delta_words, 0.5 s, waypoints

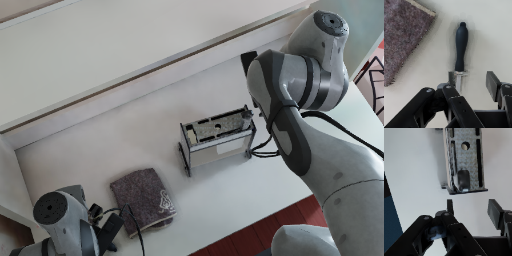R 177 917 456, -21 98 1, -20 -5 98, 48. L -280 1125 163, 0 100 0, -51 -1 -86, 43. Camera 1256, 0 92 39, 100 0 0

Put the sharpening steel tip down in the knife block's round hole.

R right 21 down 7 away 22 tipnear 1 cw 5 tipleft 12 open 1 L down 62 cw 1 tipright 1
